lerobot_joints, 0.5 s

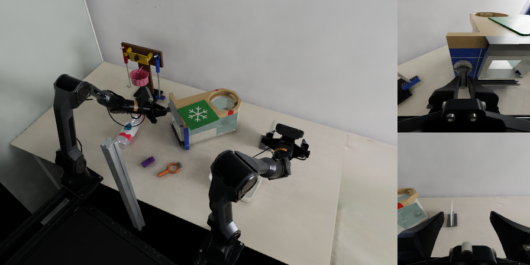R joints -28 85 -36 -51 -35 38, 396 -395 202, 94 -1 -34, -1 -100 0, 99. L joints 4 111 -46 62 -40 -31, 422 153 95, 63 -60 -49, -69 -72 -2, 18. Camera -352 -370 993, 60 27 -75, 41 -91 0
{"right_j1.pos": -28.0, "right_j2.pos": 85.2, "right_j3.pos": -35.6, "right_j4.pos": -51.3, "right_j5.pos": -34.9, "right_j6.pos": 37.6, "right_grip.pos": 99, "left_j1.pos": 4.3, "left_j2.pos": 110.5, "left_j3.pos": -46.2, "left_j4.pos": 62.2, "left_j5.pos": -40.5, "left_j6.pos": -31.0, "left_grip.pos": 18}

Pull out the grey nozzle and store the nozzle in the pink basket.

{"right_j1.pos": -28.0, "right_j2.pos": 85.2, "right_j3.pos": -35.6, "right_j4.pos": -51.3, "right_j5.pos": -34.9, "right_j6.pos": 37.6, "right_grip.pos": 100, "left_j1.pos": -3.5, "left_j2.pos": 108.7, "left_j3.pos": -39.2, "left_j4.pos": 28.8, "left_j5.pos": -39.2, "left_j6.pos": 14.5, "left_grip.pos": 0}
